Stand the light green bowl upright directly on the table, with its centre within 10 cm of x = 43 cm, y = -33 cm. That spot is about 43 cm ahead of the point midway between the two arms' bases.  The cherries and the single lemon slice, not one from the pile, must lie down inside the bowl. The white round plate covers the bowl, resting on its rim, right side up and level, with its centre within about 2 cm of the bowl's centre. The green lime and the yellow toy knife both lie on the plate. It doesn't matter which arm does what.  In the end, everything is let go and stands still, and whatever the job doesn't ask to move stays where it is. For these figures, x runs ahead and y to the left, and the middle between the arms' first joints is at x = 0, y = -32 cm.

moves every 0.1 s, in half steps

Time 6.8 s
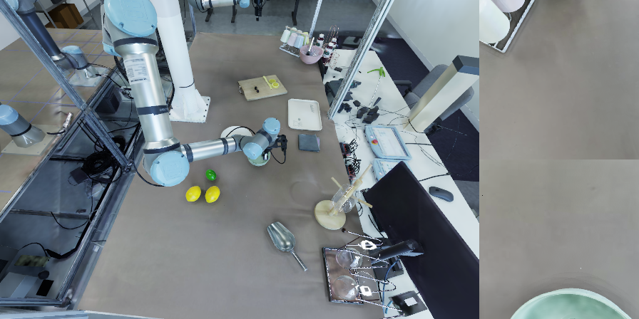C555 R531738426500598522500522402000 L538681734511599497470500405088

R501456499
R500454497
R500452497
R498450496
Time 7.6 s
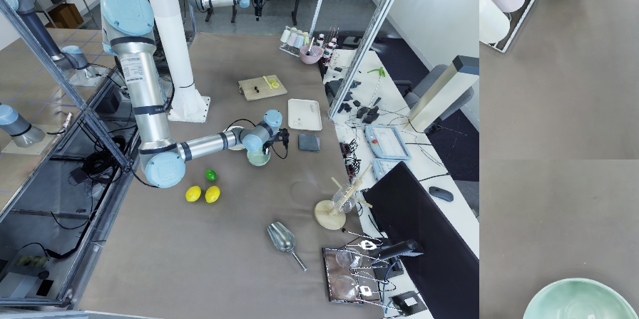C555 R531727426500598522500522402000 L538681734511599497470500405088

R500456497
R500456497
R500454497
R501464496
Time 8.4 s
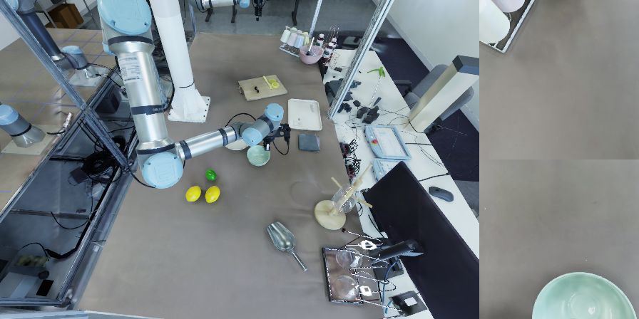C555 R531720426500598522500522402000 L538681734511599497470500405088

hold
hold
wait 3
R497506489500500500540
R492514479500500500540
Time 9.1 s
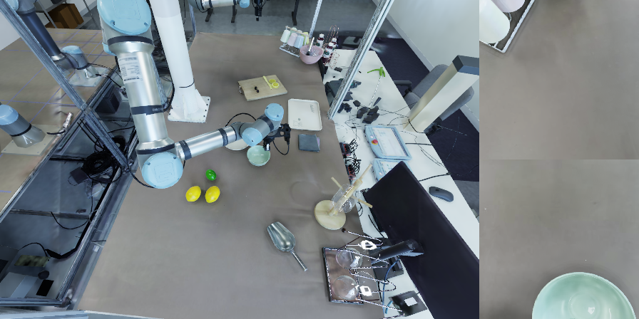C555 R531719426500598522500522402000 L538681734511599497470500405088

R487522472500500500540
R487524469500500500540
R486528465500500500530
R486528465500500500515
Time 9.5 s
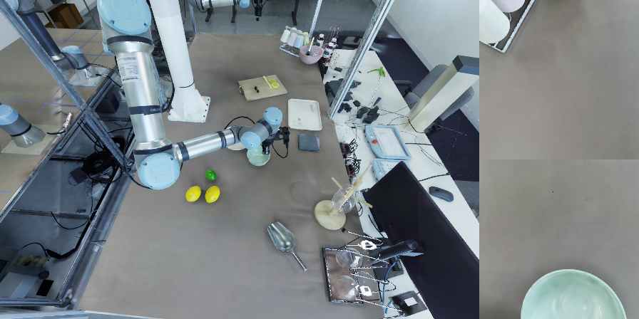C555 R530722422500598522500522402040 L538681734511599497470500405088

R484530464
R484532464
R483532463
R483532463
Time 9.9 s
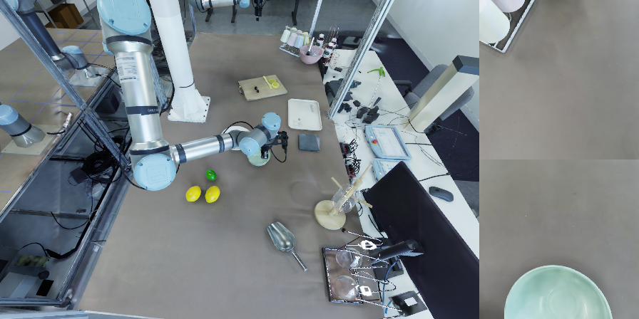C555 R528725418500597522500522403040 L538681734511599497470500405088

R484530464
R484532467
R484534467
R484536467
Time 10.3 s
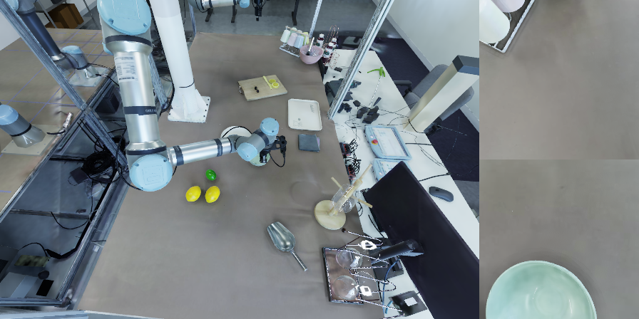C555 R526729414500597522500522403040 L538681734511599497470500405088

R484536467
R486530474
R489534482
R492538488
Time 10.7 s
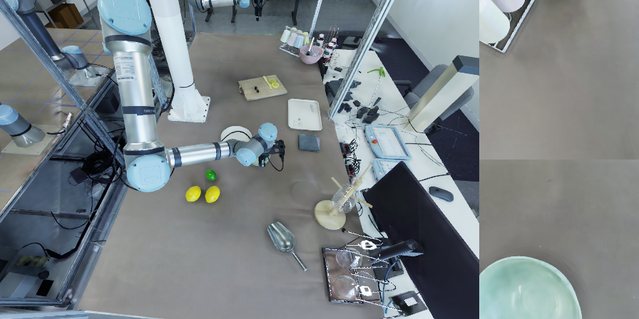C555 R525732411500597522500522403040 L538681734511599497470500405088

R493534493
R496538499
R497540503
R497534506
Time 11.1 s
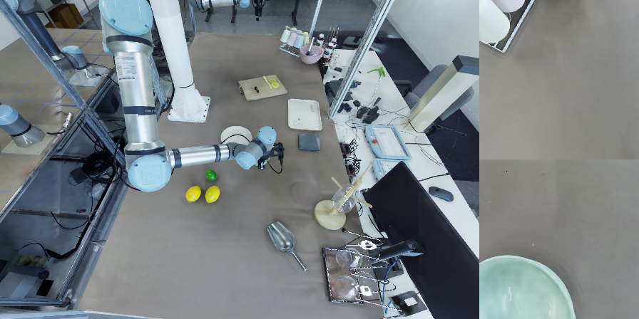C555 R524736410500597522500522403040 L538681734511599497470500405088

R499528507
R499520504
R499512504
R499508501500500500460
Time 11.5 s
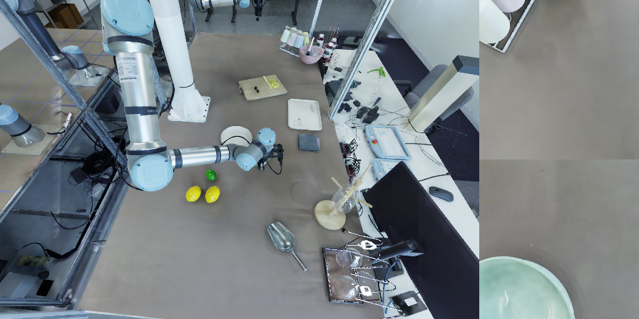C555 R524739411500597522500522403040 L538681734511599497470500405088

R499506501500500500460
R499504501500500500460
hold
R499504501500500500470
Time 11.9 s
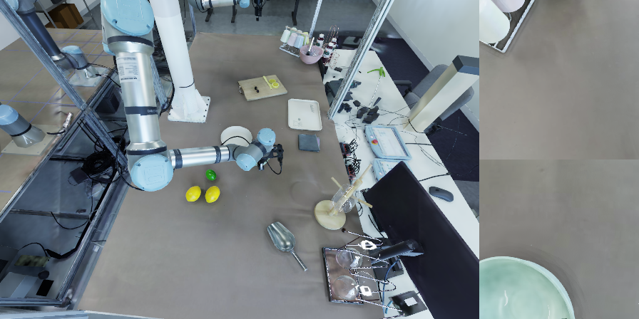C555 R524739411500597522500522403009 L538681734511599497470500405088

R499502501500500500485
hold
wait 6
R500490500
R500478500
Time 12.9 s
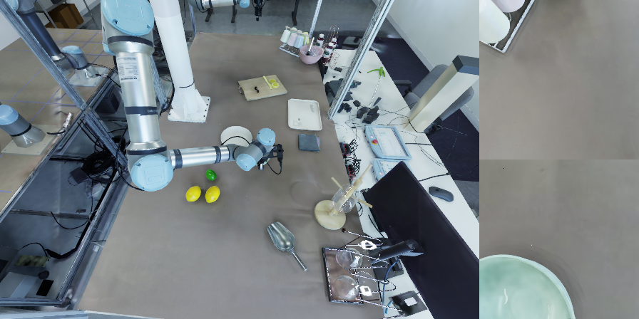C555 R524739411500597522500522403003 L538681734511599497470500405088

R500466500
R500464500
R501458499
R500456500
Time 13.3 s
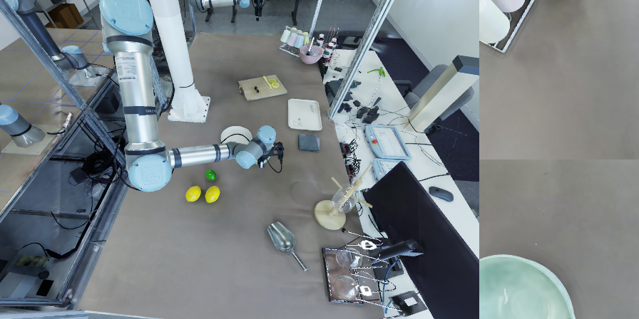C555 R524735411500597522500522403003 L538681734511599497470500405088

R501452499
R501450499
R501448499
R500448500
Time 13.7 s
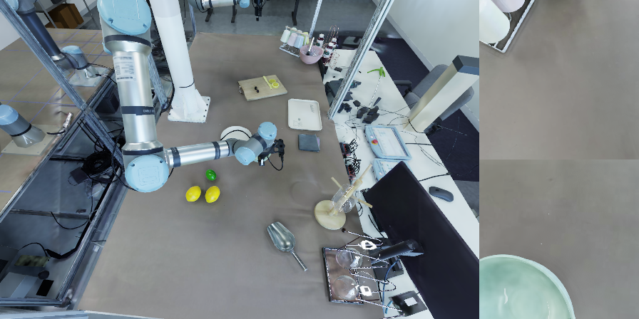C555 R524730411500597522500522403003 L538681734511599497470500405088

R500454500
R500454500
R500454500
R501452499
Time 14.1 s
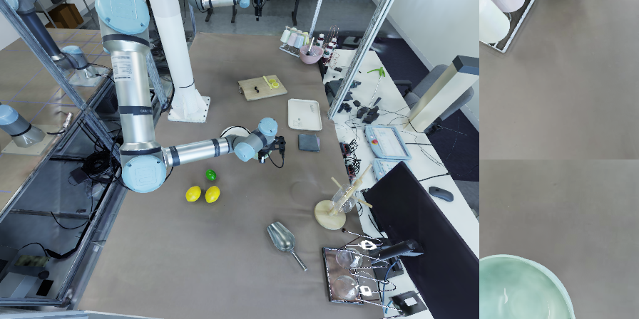C555 R524724411500597522500522403003 L538681734511599497470500405088

R501450499
R501448499
R499450499
R499450499
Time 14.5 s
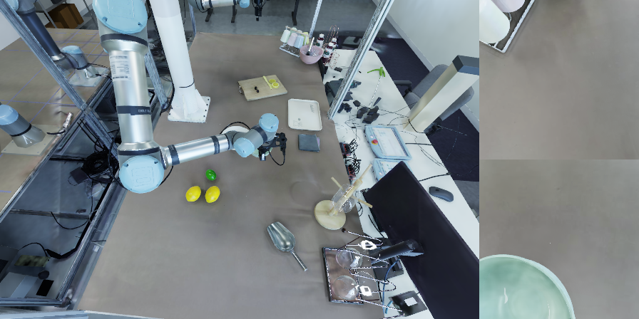C555 R524718411500597522500522403003 L538681734511599497470500405088

R499448499
R500454500
R500466500
R501476499
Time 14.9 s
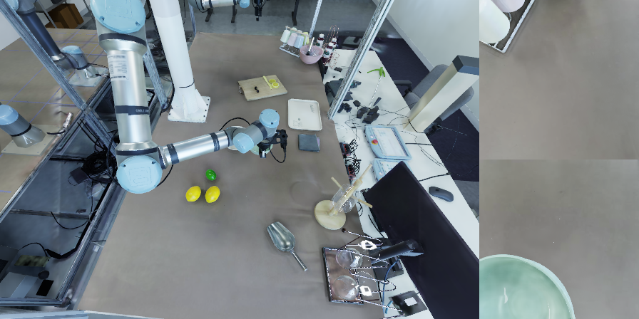C555 R524713411500597522500522403003 L538681734511599497470500405088

R501486499
R501492499
R500494500
hold
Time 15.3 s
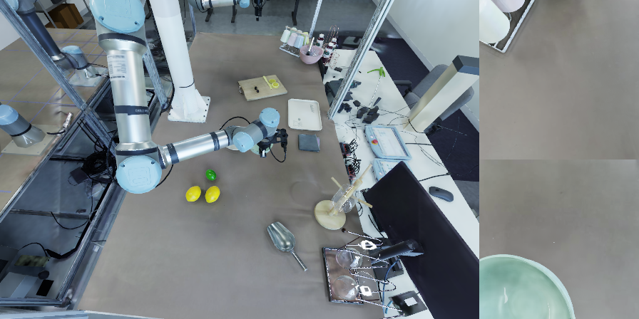C555 R524712411500597522500522403003 L538681734511599497470500405088

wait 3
R508506521
R524526581497500500497
R542552674496498502497
R549580782493498502497
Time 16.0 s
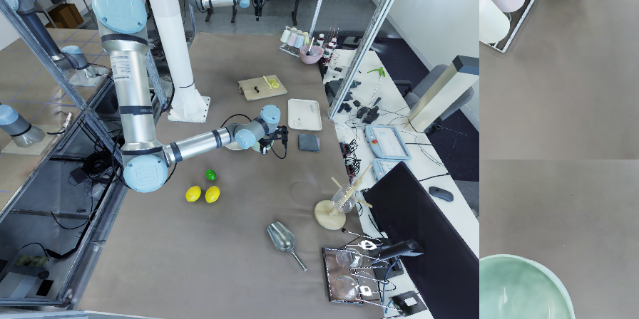C555 R526714419500598522500522402003 L538681734511599497470500405088

R539570752
R525552696
R508556750
R484562824500500500497
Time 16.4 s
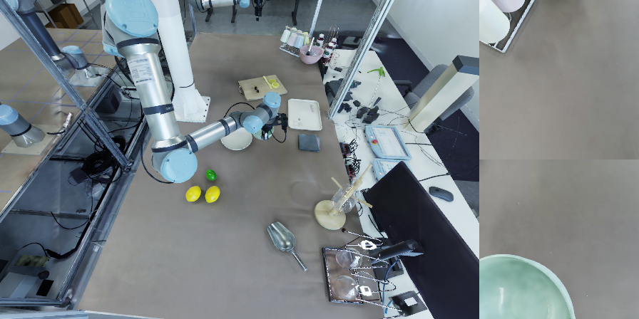C555 R530722449499598520501520402003 L538681734511599497470500405088

R481552783
R479538719
R461532745504502498497
R443528759506502500497
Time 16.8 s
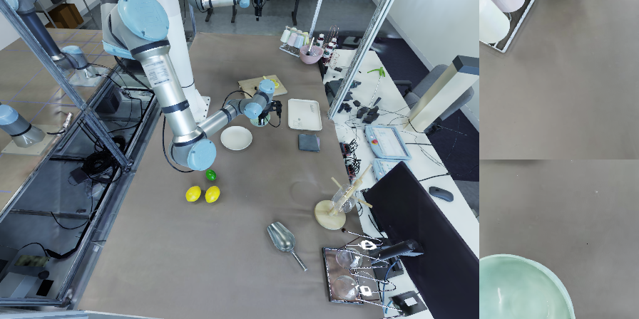C555 R528727480500598520501520402003 L538681734511599497470500405088

R451522718
R451516691
R466510623
R477506576
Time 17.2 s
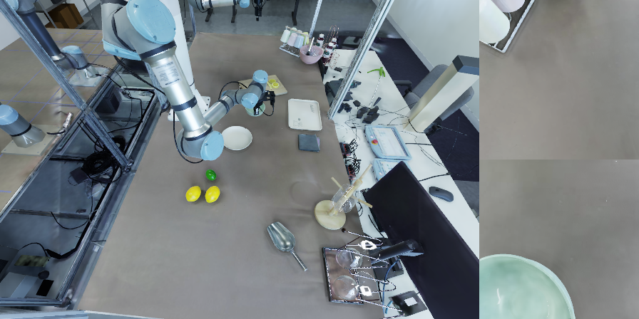C555 R522729504500598522500522402003 L538681734511599497470500405088

R486504542
R492502520
R496502510
R497502506
